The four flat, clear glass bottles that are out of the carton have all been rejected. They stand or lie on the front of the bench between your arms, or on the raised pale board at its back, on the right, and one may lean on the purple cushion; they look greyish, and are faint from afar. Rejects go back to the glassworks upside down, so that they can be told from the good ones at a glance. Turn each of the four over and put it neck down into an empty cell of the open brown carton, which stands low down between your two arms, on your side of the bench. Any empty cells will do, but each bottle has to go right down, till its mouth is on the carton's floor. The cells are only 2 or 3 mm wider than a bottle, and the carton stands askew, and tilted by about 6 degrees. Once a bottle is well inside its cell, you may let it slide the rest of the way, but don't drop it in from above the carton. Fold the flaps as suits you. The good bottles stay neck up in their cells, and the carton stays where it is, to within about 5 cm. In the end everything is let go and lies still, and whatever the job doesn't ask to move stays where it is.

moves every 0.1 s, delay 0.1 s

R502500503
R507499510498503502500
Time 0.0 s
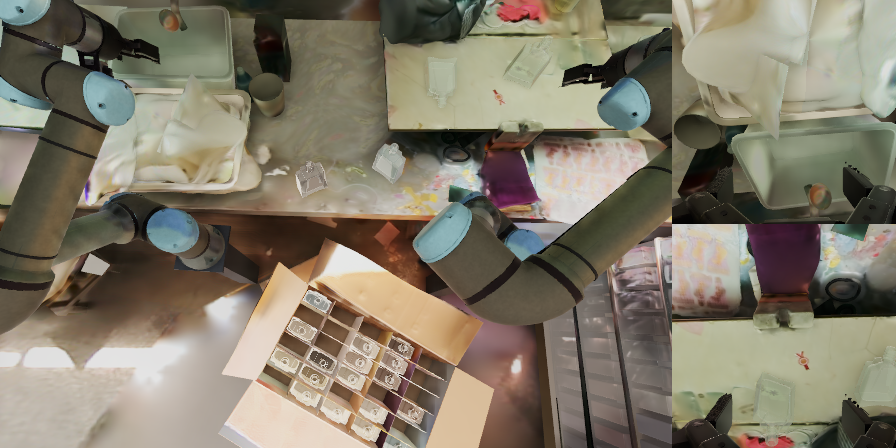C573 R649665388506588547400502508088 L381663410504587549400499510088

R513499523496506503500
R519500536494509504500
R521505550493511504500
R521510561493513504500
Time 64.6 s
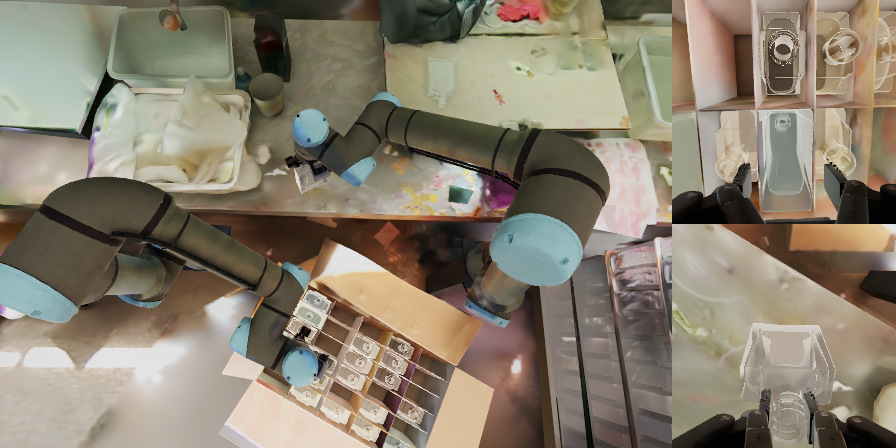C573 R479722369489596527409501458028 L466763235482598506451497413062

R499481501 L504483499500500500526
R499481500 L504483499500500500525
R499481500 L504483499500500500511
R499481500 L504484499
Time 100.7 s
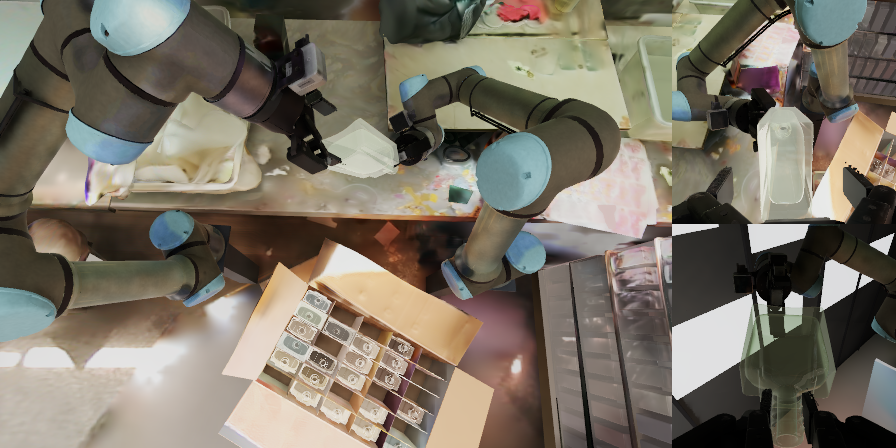C573 R525648327449438440425566496027 L500619323557582511511506401088

hold
hold
hold
L502505500500500499482
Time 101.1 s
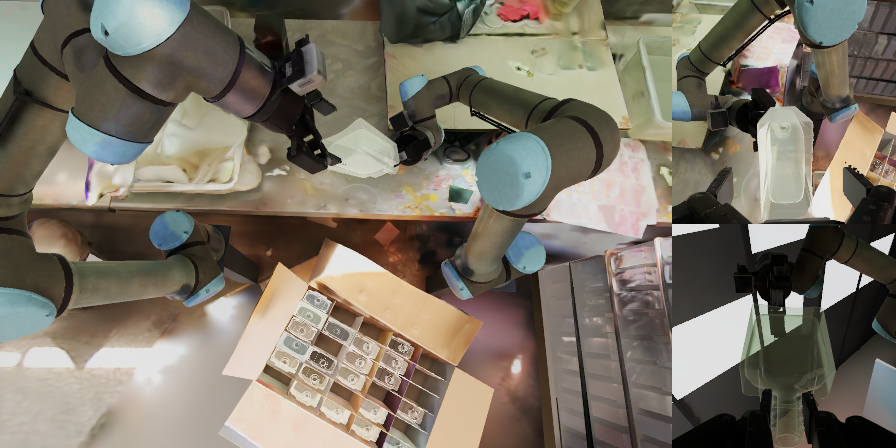C573 R525648327449438440425566496027 L500619323557582511511506401088

L503509501499501498482
L504512501499501497483
L504511502499501497500
L506512501
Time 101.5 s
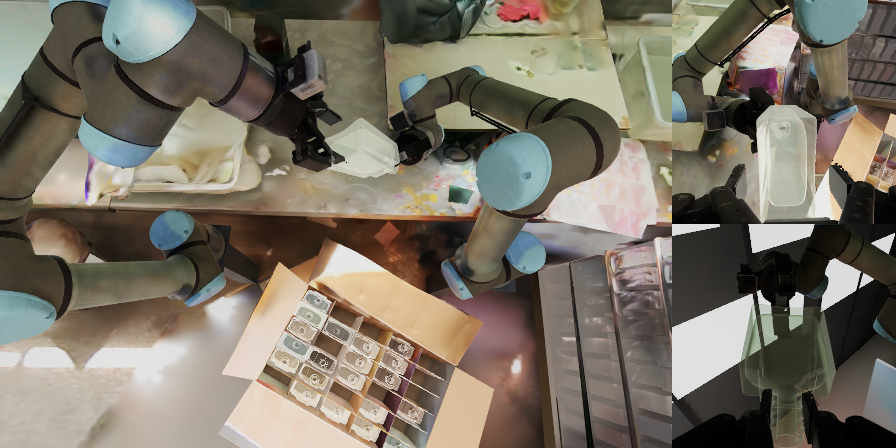C573 R525648327449438440425566496027 L501622324559581509510504401070

L508511502
L510510501
L511511501
L511511501
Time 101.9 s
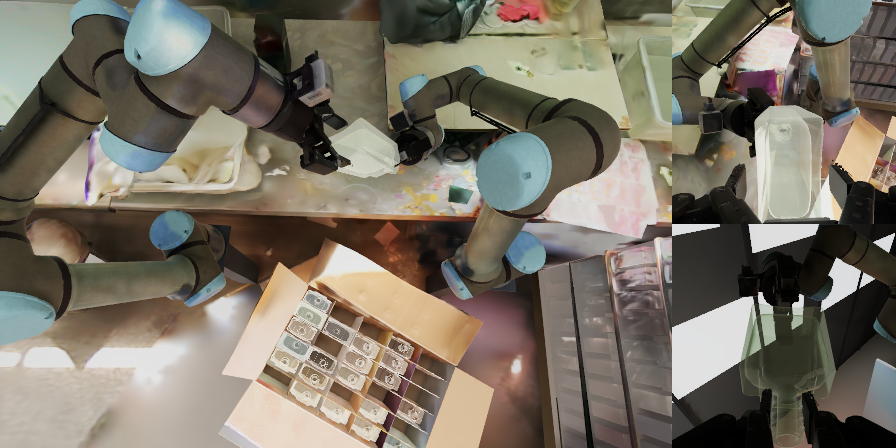C573 R525648327449438440425566496027 L504627324560580509510504401070

L510511501
L509509501
L507508501
L506506501
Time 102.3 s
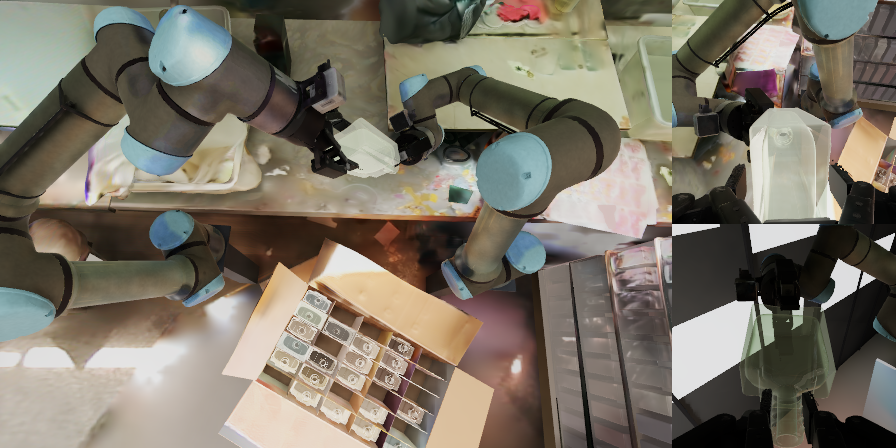C573 R525648327449438440425566496027 L508630325560580509510504401070

L504504501
L503503500
L502502500
L501501499500500500460
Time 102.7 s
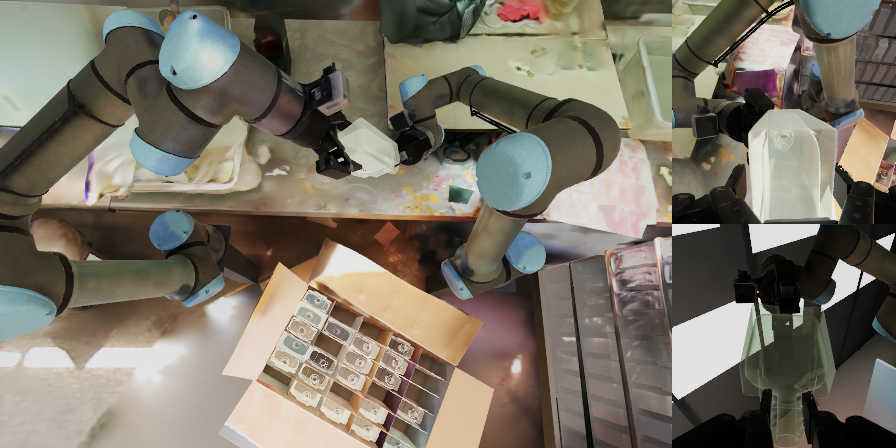C573 R525648327449438440425566496027 L509632325560580509510504401070

R499500500 L500500500500500500460
L500499500500500500460
L500499500500500500460
L499499500500500500460
